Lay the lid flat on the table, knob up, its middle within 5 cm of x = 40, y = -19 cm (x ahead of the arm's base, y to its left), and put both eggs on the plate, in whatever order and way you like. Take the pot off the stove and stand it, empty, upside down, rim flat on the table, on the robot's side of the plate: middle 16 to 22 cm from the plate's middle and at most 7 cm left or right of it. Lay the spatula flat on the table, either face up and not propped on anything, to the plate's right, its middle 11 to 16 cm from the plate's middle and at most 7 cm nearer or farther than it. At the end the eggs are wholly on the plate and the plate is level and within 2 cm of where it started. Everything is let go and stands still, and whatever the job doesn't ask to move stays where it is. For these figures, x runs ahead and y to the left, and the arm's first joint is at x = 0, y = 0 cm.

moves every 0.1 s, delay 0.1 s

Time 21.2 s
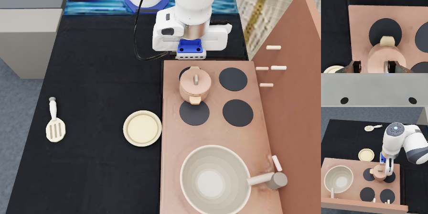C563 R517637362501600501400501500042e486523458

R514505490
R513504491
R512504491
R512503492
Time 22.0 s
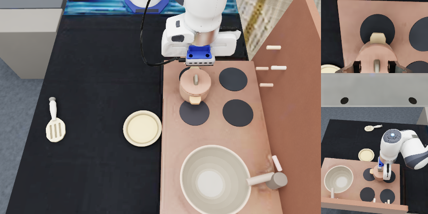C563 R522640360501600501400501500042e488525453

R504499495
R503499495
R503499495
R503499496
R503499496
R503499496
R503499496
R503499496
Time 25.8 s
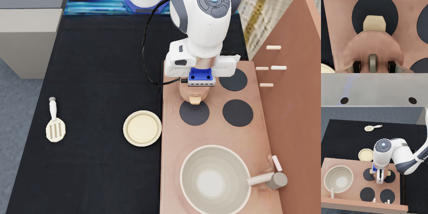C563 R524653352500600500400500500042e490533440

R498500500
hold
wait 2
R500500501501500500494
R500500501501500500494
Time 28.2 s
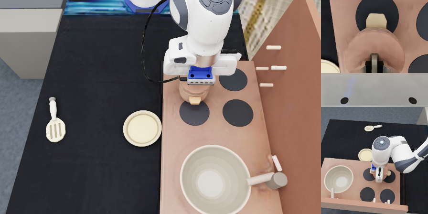C563 R523648350499600501400499501008e490531442

R500480505
R501488505
R501493505
R501495505
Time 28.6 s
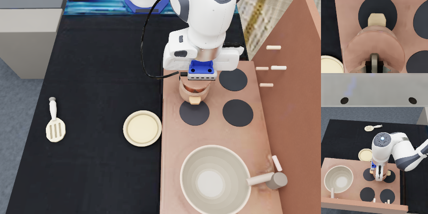C563 R523643350498600500400498501008e489529445

R501495505
R501495505
R501495505
R501495505
R501496504
R500498502
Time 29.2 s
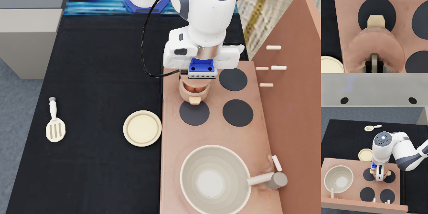C563 R523642351499600500400499501008e489529446

hold
hold
hold
hold
R491504503500498499500
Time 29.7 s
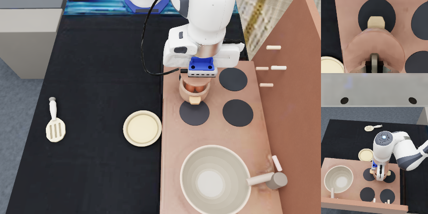C563 R523641352499600500400499501008e489528447

R482506506500497499500
R470508510500497499500
R462509513499496499500
R458509515499496500500
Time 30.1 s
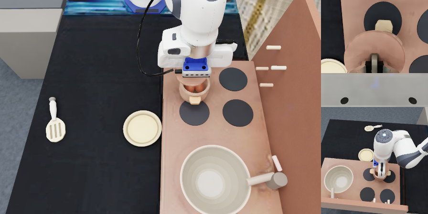C563 R518643353500600502400500499008e487528447

R457509516498496500500
R457508517498496500500
R457508516498496500500
R457508516498496500500
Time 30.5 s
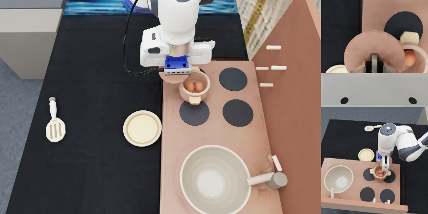C563 R505647358500600502400500495008e484526450

R457507515497496499500
R457508515497496499500
R457508515498496500500
R457507515498496500500
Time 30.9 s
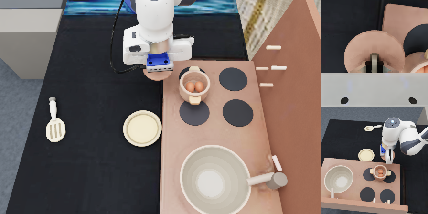C563 R492650363500600502400500491008e481525452

R458507515498496500500
R458507514497496500500
R457507514497496500500
R457507514498496500500
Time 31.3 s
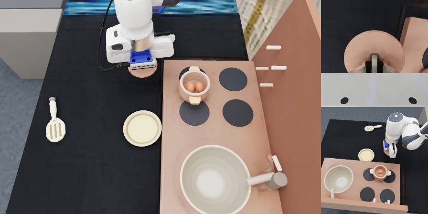C563 R479653368500600502401501487008e478524454

R457507514498496500500
R457507514498496500500
R457507514497496500500
R457507514497496501500
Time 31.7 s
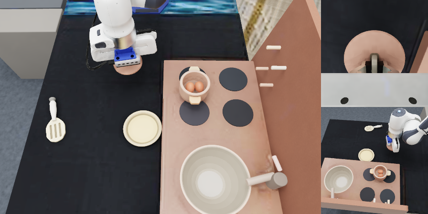C563 R465657374501600502402501482008e474524454

R457507514498496501500
R457508514498496501500
R457508513498496501500
R457509512498496500500
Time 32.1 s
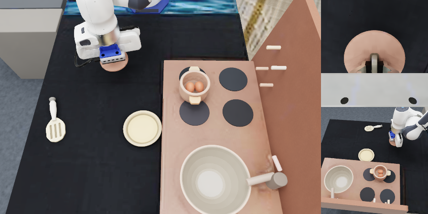C563 R454659379501600502402501479008e471524455

R456511512498496500500
R456513511498496501500
R456516511499496501500
R460524509499496501500
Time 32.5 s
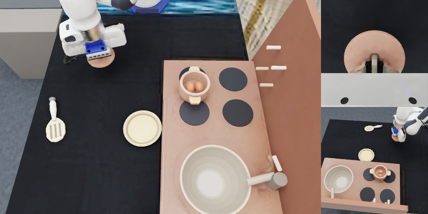C563 R441661384501600501403502476008e468524455

R466530506499496501500
R475528502499497501500
R483530499
R489528495
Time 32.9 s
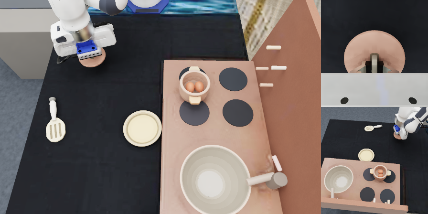C563 R432667389502600501404502473008e463527451

R491525492
R492523491
R493520490
R494515491
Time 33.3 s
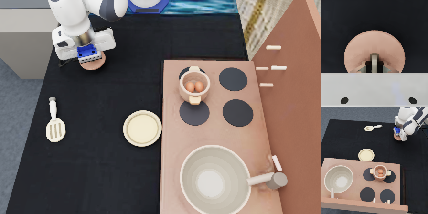C563 R431673389501600501404502472008e461530447

R494514491
R495513491
R495514491
R495515491
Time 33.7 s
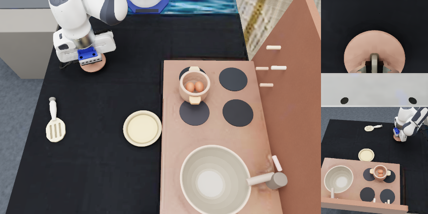C563 R431675389501600501404502472008e460531445

R495514491
R495512492
R495509492
R495507492
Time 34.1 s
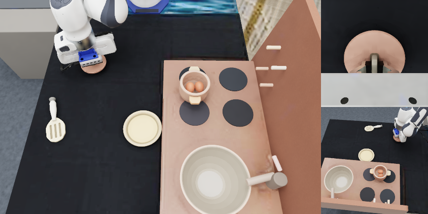C563 R431677389501600502404502472008e460532443

R496506492
R496506492
R496506492
R496506492
R495506492
R496506493
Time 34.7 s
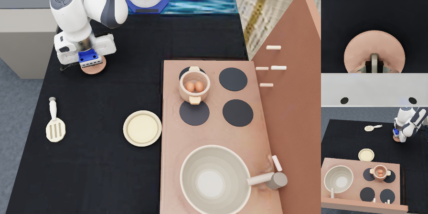C563 R430677388501600501404501472008e459533442

R497505495
R498504497
R499502498
R499501499
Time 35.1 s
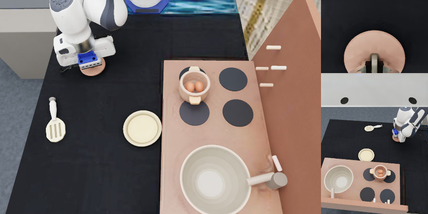C563 R430678387501600501404501472008e459534441

hold
hold
R499499499500500501540
R499497499500500501540
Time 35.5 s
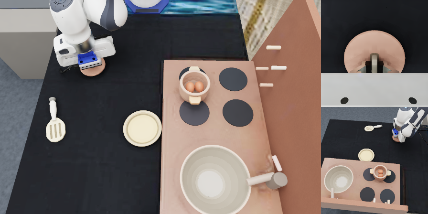C563 R430678387501600500404501472020e459534441

R500488499500500501530
R500479500500500500511
R497468495
R495459491
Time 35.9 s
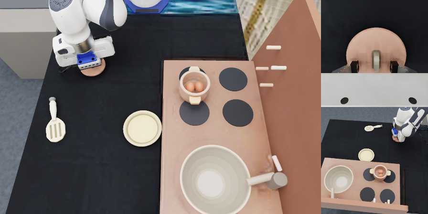C563 R429676386500600499404500472050e459533442

R488464481
R483473473
R479486467
R477497464503499501500
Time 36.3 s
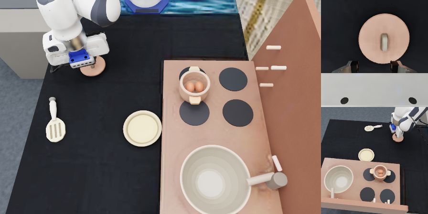C563 R426668379501600498404501472050e460531445

R475504462503499501500
R474509461503499501500
R473511460503499501500
R472511460504498501500
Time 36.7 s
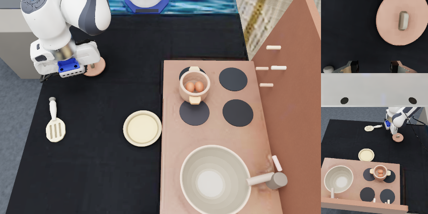C563 R420666368501600497404500472050e458534441

R472510459504498501500
R472508459503499501500
R472508458503499502500
R474507461503499502500
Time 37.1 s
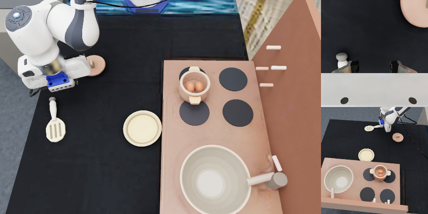C563 R413668356502600498404501472050e455541434

R480507471503499502500
R482506475503499502500
R484505480504499502500
R485504482504499502500
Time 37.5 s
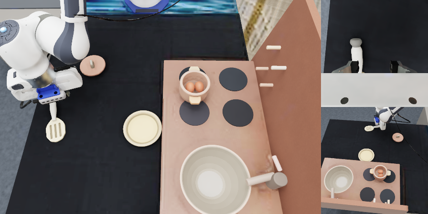C563 R408670346501600497404501472050e452547429

R486503484504499502500
R488503487503499502500
R489503490503499502500
R490503492503499502500
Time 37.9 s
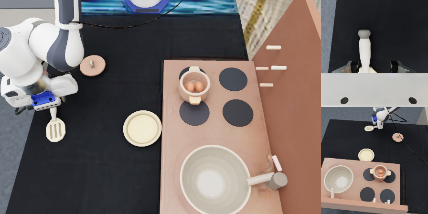C563 R405670341502600497404501472050e451551426

R491502492504499502500
R492502492504499502500
R492502492504498502500
R493502495503499502500
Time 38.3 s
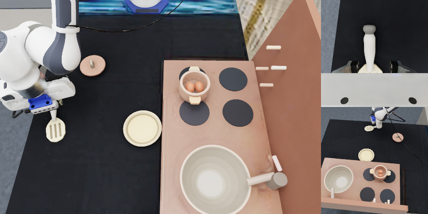C563 R404670339502600498404501472050e450553425

R494502498503499502500
R495502500503499502500
R496501501503499502500
R497501501503499502500
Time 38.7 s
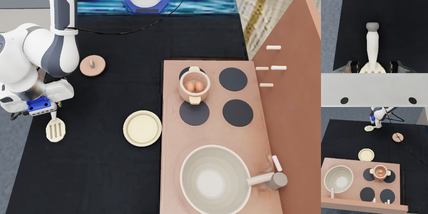C563 R403671337502600497404501472050e450554424

R497500501503499502500
R497501501503499502500
R497501501503499502500
R497501501503499502500
R497501501503499502500
R497501501503499502500
R497501501503499502500
R498500501503499502500
R498500501
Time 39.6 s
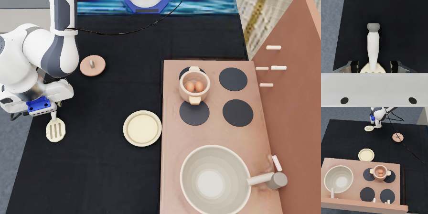C563 R403671338501600499405501470050e449554424

hold
hold
hold
hold
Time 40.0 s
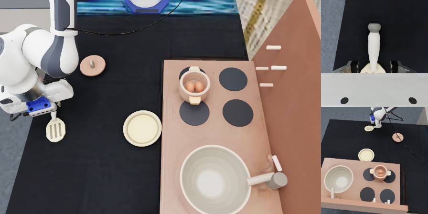C563 R402671338501600500405501469050e449555424

hold
hold
hold
hold
